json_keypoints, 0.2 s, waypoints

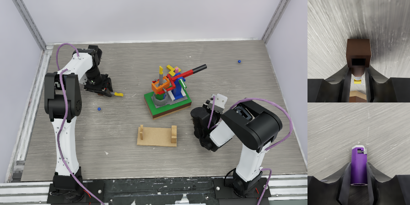R 330 -251 25, 84 -48 -25, -50 -86 -1, 24. L 434 217 12, -1 -4 -100, 98 -19 0, 20. Camera -182 16 959, 51 -1 -86, -3 -100 -1
{"right": {"points": [229.4, -192.6, 55.1, 341.1, -231.8, 25.6, 319.0, -269.7, 25.1]}, "left": {"points": [434.6, 222.2, 132.4, 453.5, 213.2, 12.5, 414.2, 220.8, 12.4]}}

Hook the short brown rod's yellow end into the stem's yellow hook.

{"right": {"points": [227.3, -193.3, 51.8, 336.1, -236.4, 20.6, 319.8, -265.0, 20.6]}, "left": {"points": [434.5, 222.3, 132.4, 448.4, 214.1, 12.5, 419.3, 219.8, 12.4]}}
